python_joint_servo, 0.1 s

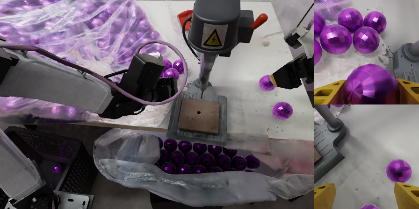R joints -7 92 65 -37 -36 -41, 373 -257 134, 41 54 -73, 70 -70 -12, 65. L joints -42 96 43 16 -19 -34, 353 65 79, 78 -26 -58, -10 -95 29, 50. Camera -77 1 550, 60 12 -79, 12 -99 -5
right.servo_j([-0.119, 1.606, 1.132, -0.652, -0.628, -0.713])
right.gripper.move(0.065)
left.servo_j([-0.730, 1.679, 0.750, 0.278, -0.333, -0.601])
left.gripper.move(0.050)

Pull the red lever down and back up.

right.servo_j([-0.130, 1.513, 1.177, -0.739, -0.743, -0.769])
right.gripper.move(0.059)
left.servo_j([-0.772, 1.607, 0.679, 0.398, -0.366, -0.519])
left.gripper.move(0.046)
